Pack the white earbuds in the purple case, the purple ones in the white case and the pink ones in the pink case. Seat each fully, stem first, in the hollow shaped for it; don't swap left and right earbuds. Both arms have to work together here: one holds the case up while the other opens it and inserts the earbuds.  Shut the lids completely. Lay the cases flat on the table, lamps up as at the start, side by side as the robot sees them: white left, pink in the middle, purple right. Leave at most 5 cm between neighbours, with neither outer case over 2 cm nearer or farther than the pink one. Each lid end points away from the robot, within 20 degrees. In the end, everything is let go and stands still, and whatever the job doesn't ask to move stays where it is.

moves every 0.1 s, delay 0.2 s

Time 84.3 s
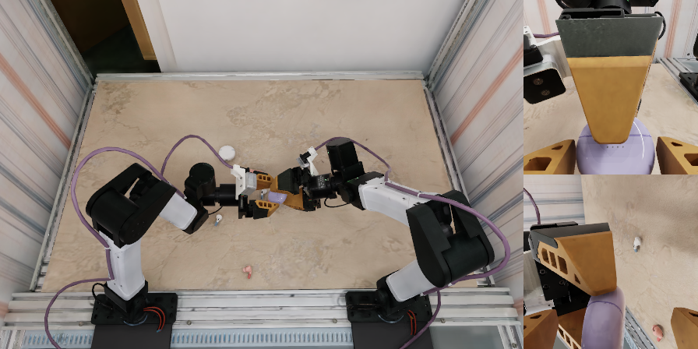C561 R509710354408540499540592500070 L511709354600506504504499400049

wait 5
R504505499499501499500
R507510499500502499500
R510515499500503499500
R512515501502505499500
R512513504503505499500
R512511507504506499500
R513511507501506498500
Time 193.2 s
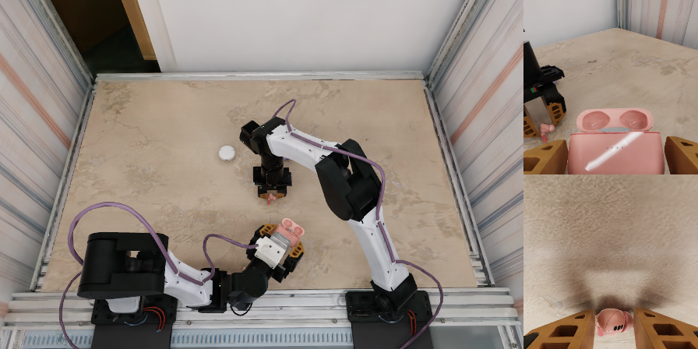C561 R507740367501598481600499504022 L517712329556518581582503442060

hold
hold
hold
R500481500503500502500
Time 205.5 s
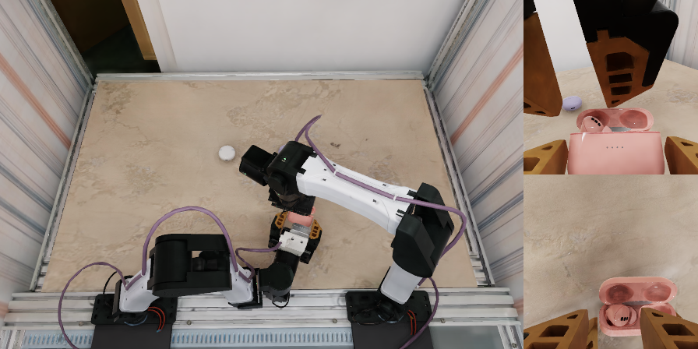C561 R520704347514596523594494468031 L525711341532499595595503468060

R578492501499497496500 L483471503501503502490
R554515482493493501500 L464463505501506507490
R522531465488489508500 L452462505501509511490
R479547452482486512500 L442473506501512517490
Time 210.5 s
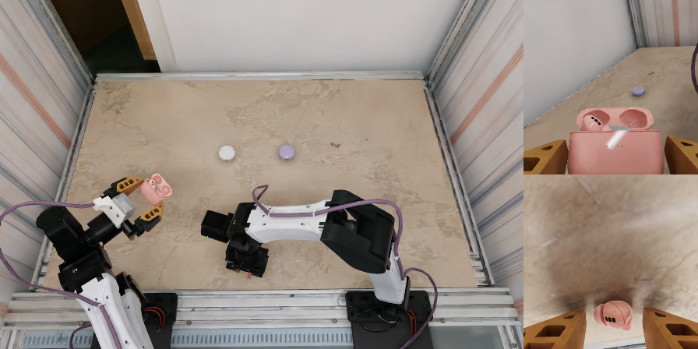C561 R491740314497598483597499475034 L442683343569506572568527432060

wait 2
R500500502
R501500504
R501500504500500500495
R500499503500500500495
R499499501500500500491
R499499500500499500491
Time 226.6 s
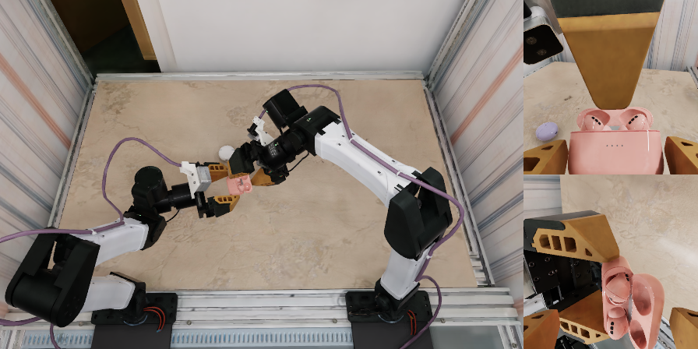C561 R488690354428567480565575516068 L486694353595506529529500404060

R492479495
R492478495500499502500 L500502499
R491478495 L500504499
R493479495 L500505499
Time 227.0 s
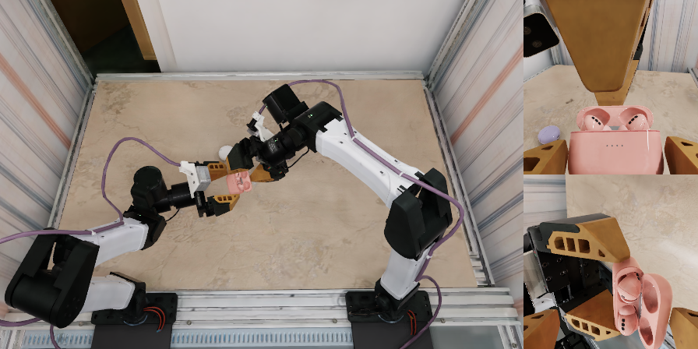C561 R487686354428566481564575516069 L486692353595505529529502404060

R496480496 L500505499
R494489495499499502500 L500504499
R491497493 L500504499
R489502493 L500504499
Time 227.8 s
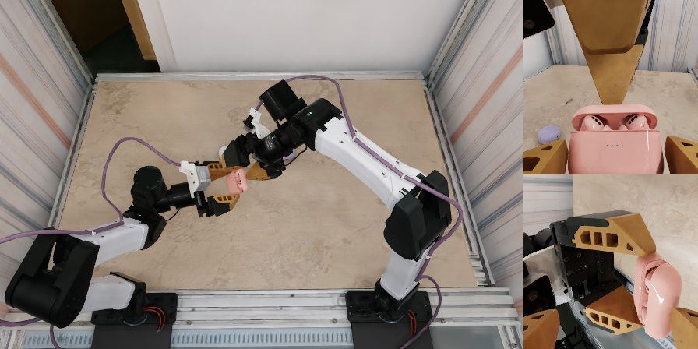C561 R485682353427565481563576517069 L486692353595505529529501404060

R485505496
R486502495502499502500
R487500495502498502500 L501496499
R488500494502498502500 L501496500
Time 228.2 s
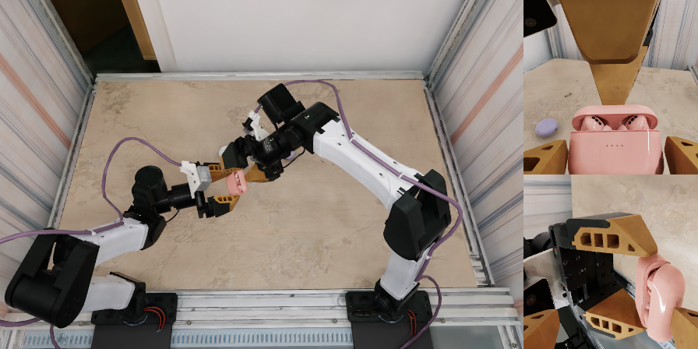C561 R484684354427565482564576514069 L485694353595508530530498405060

R488499494501498502500 L501495500503500498490
R488499494501498502500 L501495500503501498490
R489498494501498502500 L501494500503501498490
R490498494501497503500 L501494500503501499490
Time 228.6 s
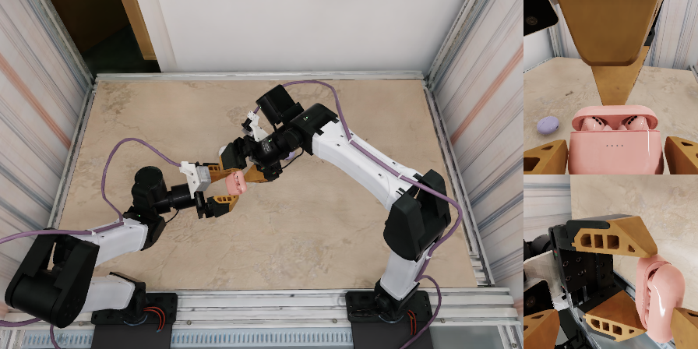C561 R484685354427566483564575514069 L485695353595508531531498405060

R490498494501497503500 L501494499
R490498494501497503500 L501494500
R488500493501497503500 L501494500
R486501492501497503500 L501494499
R486501492501497503500 L502494499
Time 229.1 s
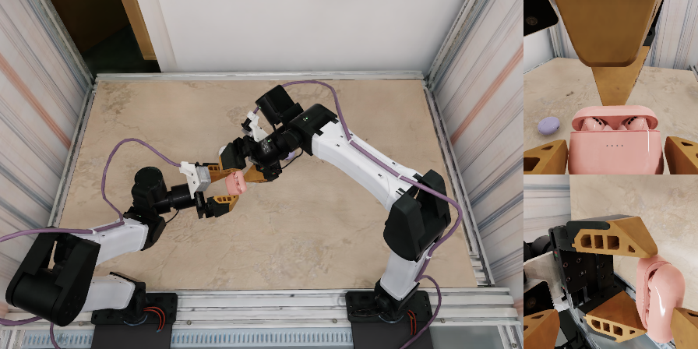C561 R483685354427566483564575515069 L485695354595508531531499405060

R486501492501497503500 L502494499
R487501492500497503500 L502494499
R490502494500497502500 L502495499
R491502494499497502500 L502495499
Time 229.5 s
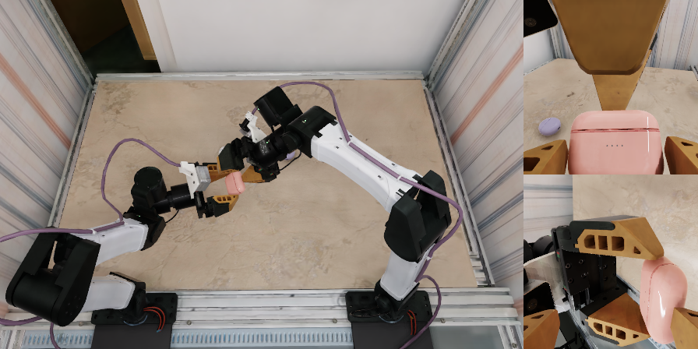C561 R482685353426565484564576516069 L485695354595507531531499405060

R491502494499497502500 L502495499
R491502494499498502500 L502495499
R491502494499497502500 L502495499
R496484496501497504500 L502495499
R501466499503497505500 L502495499
R507456500503497505500 L502495499
R514449501503497505500 L502498499
R517463501500498502500 L501502499
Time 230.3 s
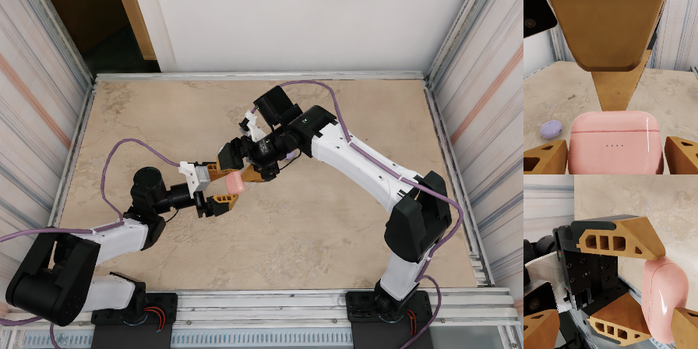C561 R482682353425565484563576517069 L485693354595505531531501405060

R519478502 L500504500496500501490
R516494499496499497500 L500505500496500501490
R512503496495499496500 L500505500496500501490
R508503497496499497500 L500505500496500501490
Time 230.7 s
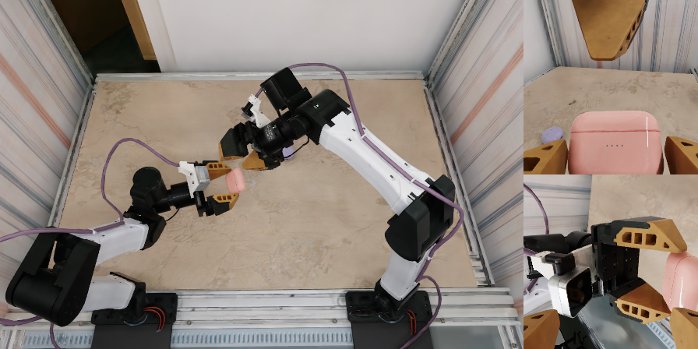C561 R484672354424563485560578519069 L485692354595504530530503405060

R505501499497499499500 L500505500497500501490
R504500501 L500504499
R504499501 L500502500
R504499501
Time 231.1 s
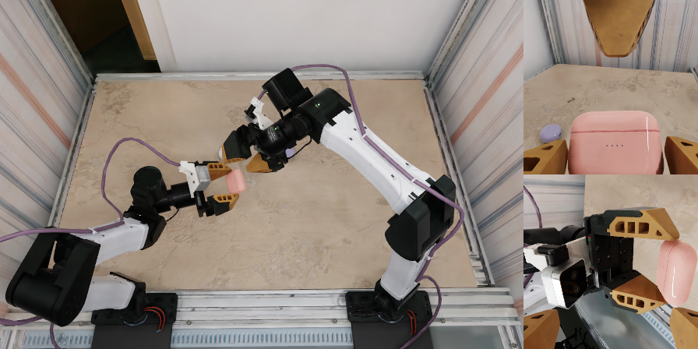C561 R486673353425564483562577518069 L485693354595505530530501405060

R504499501
R503499502
R501499502
R499499502
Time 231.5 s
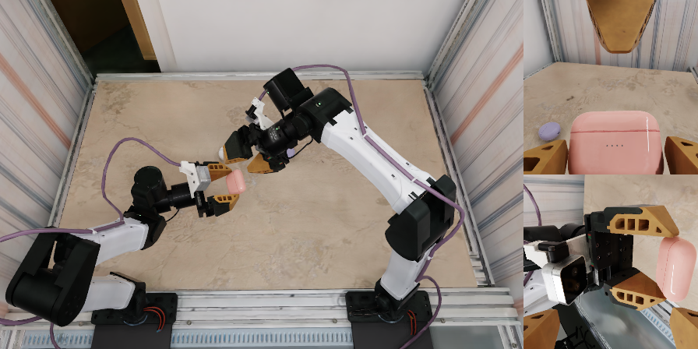C561 R487673353426564482562577517069 L485693353595506530530501405060

R499500502
R499501502
hold
hold
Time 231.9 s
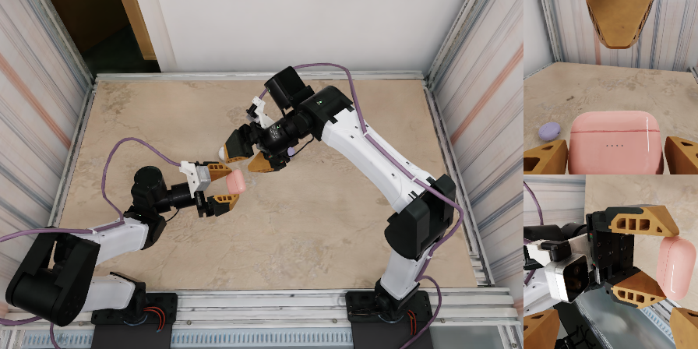C561 R487672353425564481562577517069 L485693353595506530530501405060

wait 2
R514496494502505501500 L504496514497496500490
R528491487504510501500 L508492528494492500490
R547502479503519501500 L513500548486484502490
R557507476505526502500 L514517562477477505490
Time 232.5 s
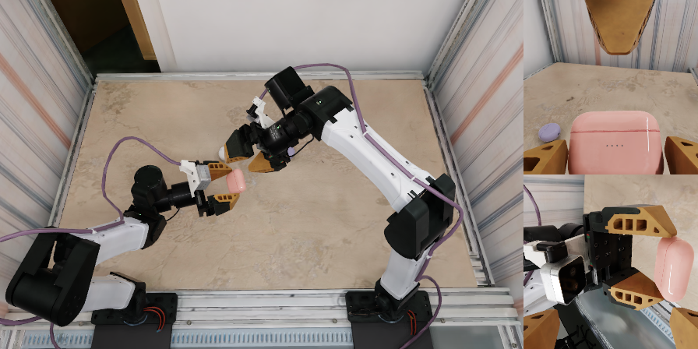C561 R488674353426564481562577515069 L486692355595505530530500405060

R553516482505527502500 L514537572469470508490
R543521491505527502500 L512548576465464511490
R528520501505522502500 L509556575465459514490
R521518504505518502500 L505561572466456517490
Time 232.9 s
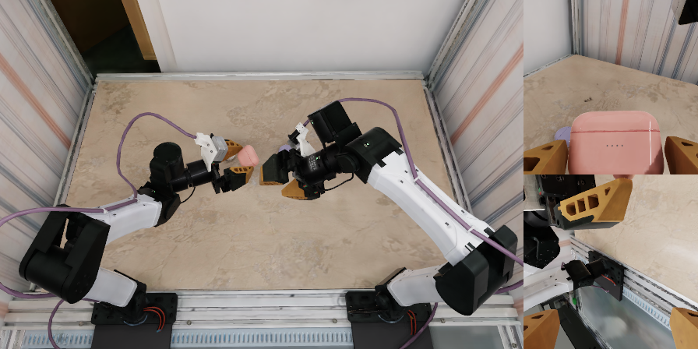C561 R507678341424565496565576502069 L494691372589514544545486412060

R510511509504513502500 L499566564470454520490
R504507512504509501500 L493570557473452522490
R500504511504507500500 L486569545478452525490
R501503509503505500500 L481566536483453527490
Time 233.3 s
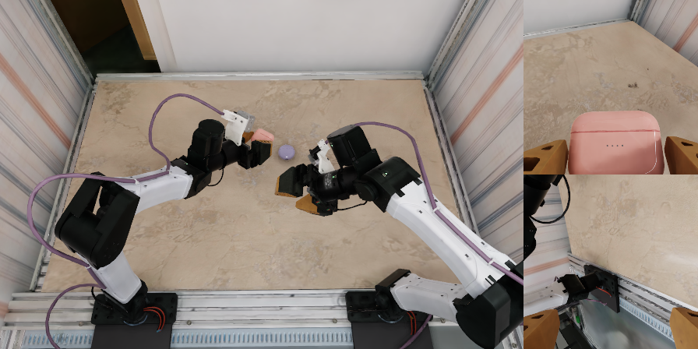C561 R513684340424564506564576493069 L501703393566540564575471441060

R501504508503505500500 L477559525489457528490
R501504506503504500500 L474552518493460528490
R501504506503504500500 L473550509495469523490
R502505506502504499500 L473549504496477519490
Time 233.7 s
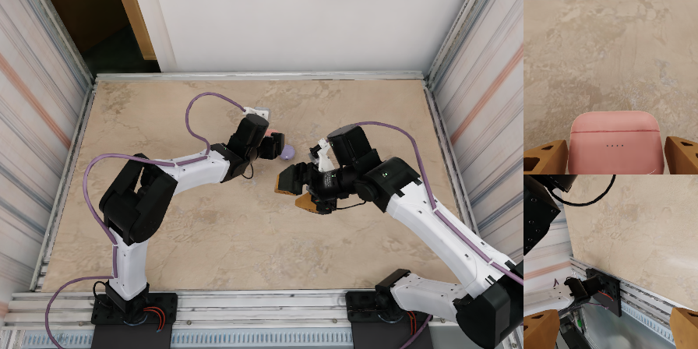C561 R513684341424564508564577493069 L504718404528561574596483478060

R502503505502503499500 L474544501497484514490
R501500503502502500500 L478537501498489511490
R501499502 L485527501499492508490
L488521502499494507490
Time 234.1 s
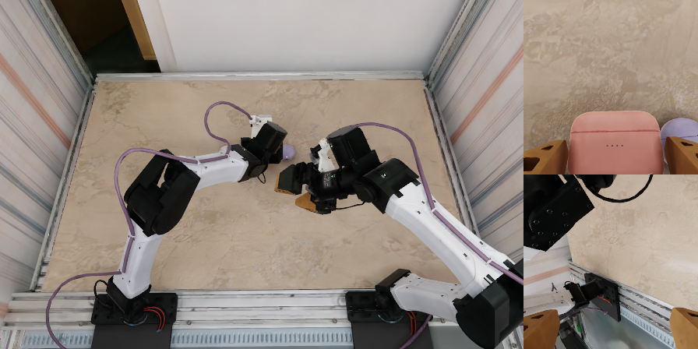C561 R513685342424565510564576492069 L501729405506567574600495496060

R500497499 L486523498498495508490
R500498499 L484527494497496509490
L483526494497496509490
L484526494497496509490
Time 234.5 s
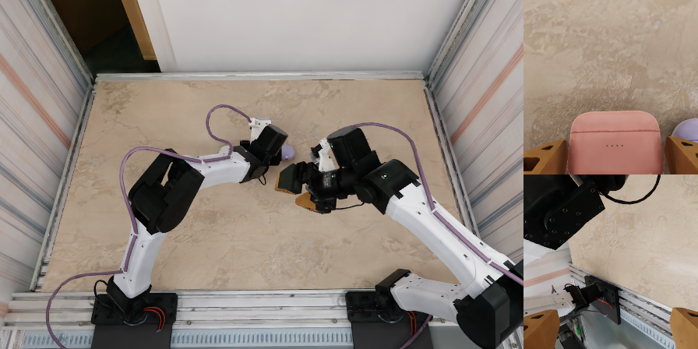C561 R513685342424564512564576492069 L500732405503567574600497499060

L484526494497496509490
L484525494497497509490
L484525494497497509490
L484524494497497509490
L486523494497497508490
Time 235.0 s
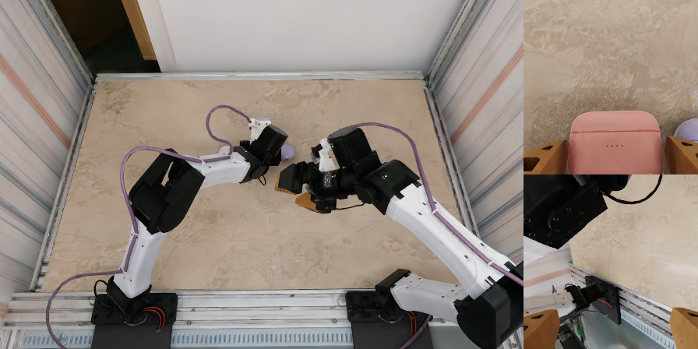C561 R513685342424564512564577492069 L500732405502567574600497500060

L489516494498498506490
L493508496499499503490
L498501499
hold
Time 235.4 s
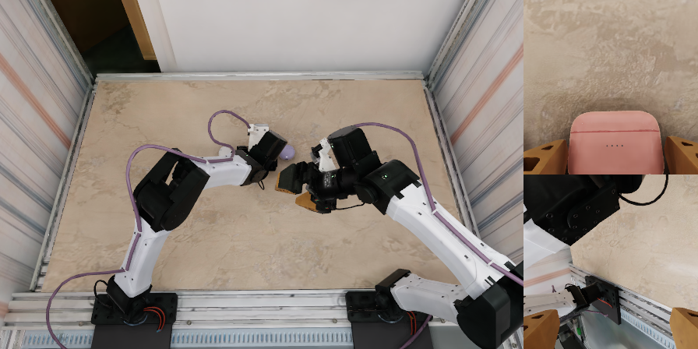C561 R513685342424564512564577492069 L496738404496569572600504502060

L499500499500500500514
L499500499500500500511
L499500499500500500509
L501497501
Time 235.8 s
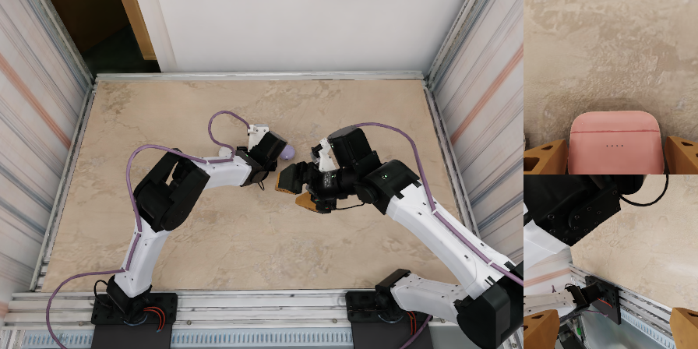C561 R513685342424564512564577492069 L496738404495569572600504503066

L502496502
L502496502
L502496502
L502496502
L502496502
L502496502
L502496502
L502496502
L502496502
L502496502
L502496502
L502497502
L502497502
L502496502
L502497502
L502497502
L502497502
L502497501
L501498501
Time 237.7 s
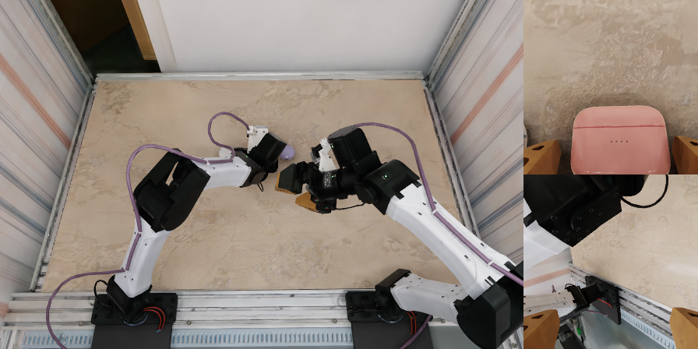C561 R513685342424564512564577492069 L496739403495569572600505503070

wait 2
L502475502503501497500
L504451504506501495500
L503438503507502494500
L500434500507503495500
L478445496504503498500
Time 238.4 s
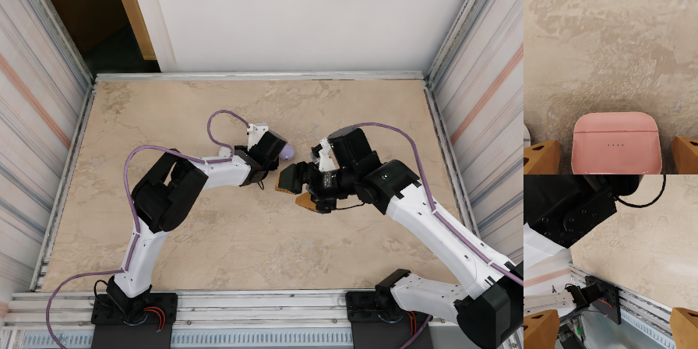C561 R513685342424564512564577492069 L496734404497567574600502503070

L456460492500503501500
L433480484496503504507
L419494480495502505507
L421502474495503505508
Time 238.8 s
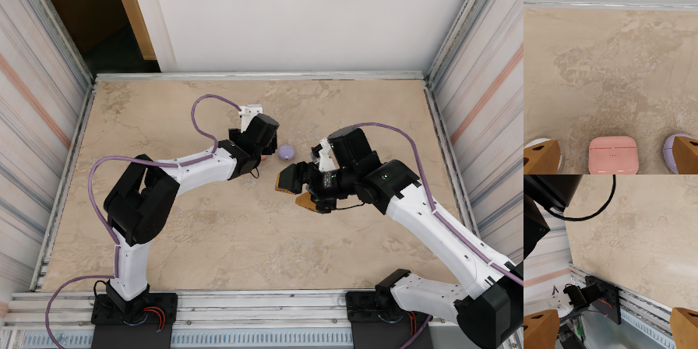C561 R513685342424564512564577492069 L492713405502560580600495501072

L431503471496505503505
L447501473498506501505
L457501475499507500500
L471503480500507500500
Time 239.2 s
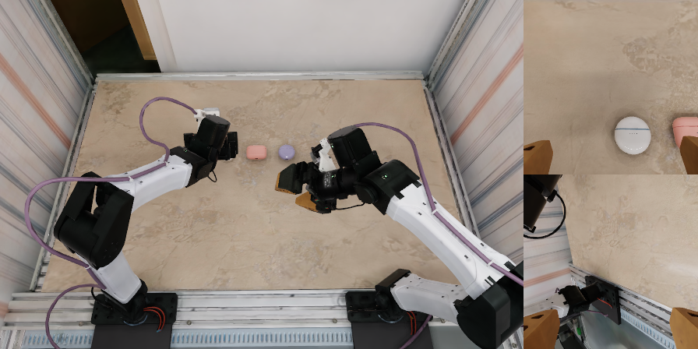C561 R513685342424564512564577492069 L465711397496563577600500505082

L480506482500506500500
L491513488498506501500
L498519492496505501500
L500517495496504501500
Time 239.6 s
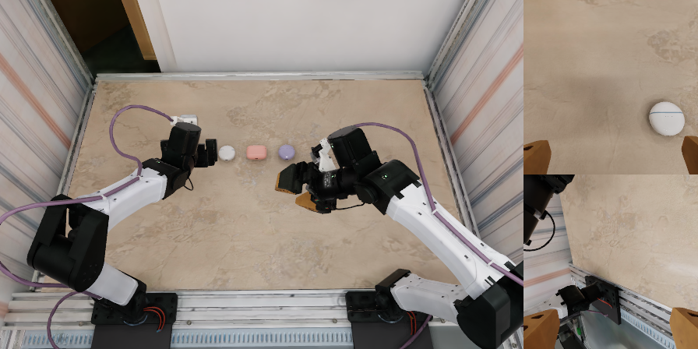C561 R513685342424564512564577492069 L454711392498563578600500503083

L500515495496503501500
L499516495496503501500
L499516495496503501500
L499516495496503500500
L499516495496503500500
L499515495496502501500
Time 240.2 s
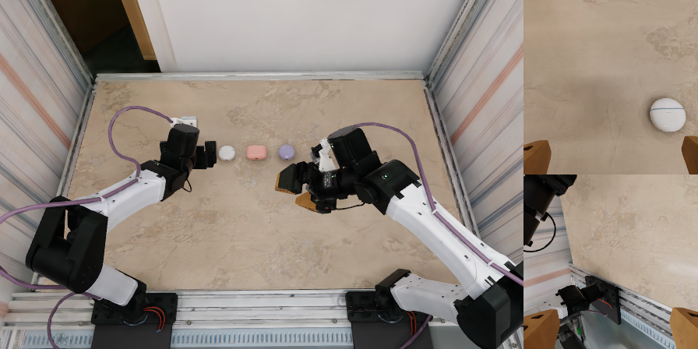C561 R513685342424564512564577492069 L454711392499563578600500501083

L499511497497501501500
L500506498
L500503499
hold
